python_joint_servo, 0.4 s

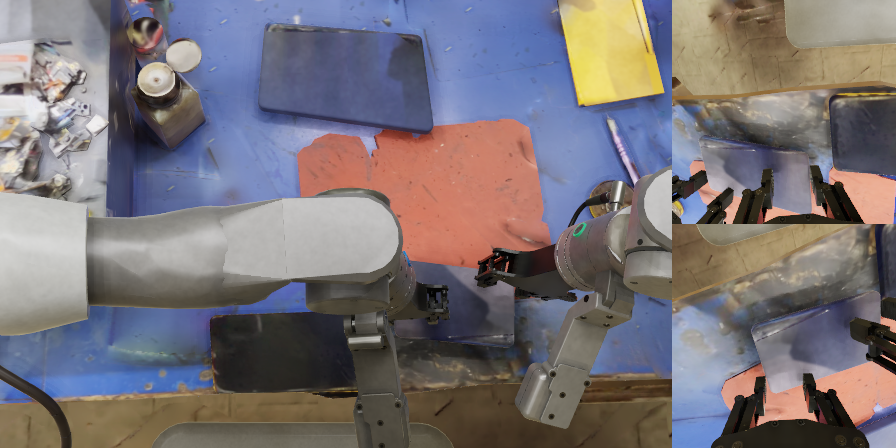R joints 36 62 -66 -109 -42 -30 54, 320 -201 38, 8 26 -96, 21 94 27, 35. L joints -64 13 98 -94 27 -4 -64, 288 -105 42, -1 -27 -96, 1 96 -27, 35. Camera 143 -7 875, 27 -3 -96, -1 -100 3
right.servo_j([0.636, 1.087, -1.150, -1.898, -0.732, -0.516, 0.947])
right.gripper.move(0.035)
left.servo_j([-1.117, 0.226, 1.710, -1.638, 0.471, -0.073, -1.110])
left.gripper.move(0.035)

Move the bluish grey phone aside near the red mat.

right.servo_j([0.593, 1.164, -1.161, -1.946, -0.795, -0.570, 0.835])
right.gripper.move(0.034)
left.servo_j([-1.115, 0.153, 1.765, -1.666, 0.457, 0.086, -1.082])
left.gripper.move(0.034)
